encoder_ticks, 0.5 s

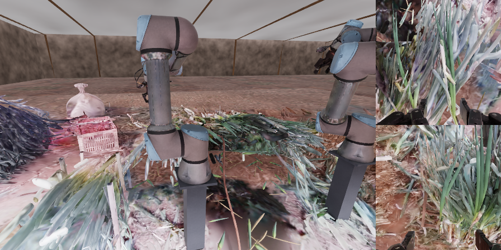R joints 46 -127 110 -95 -70 -42, 375 -501 563, 49 0 -87, -4 100 -2, 88. L joints 94 -83 103 -120 -96 -7, 558 598 352, 19 -9 -98, -19 97 -13, 52. Camera -711 627 628, 93 -19 -32, -20 -98 0
2567,603,3304,971,1250,1568,88,3121,1107,3216,684,956,1964,52

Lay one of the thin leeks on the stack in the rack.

2567,602,3304,971,1250,1568,88,3169,1355,3029,727,917,1965,53
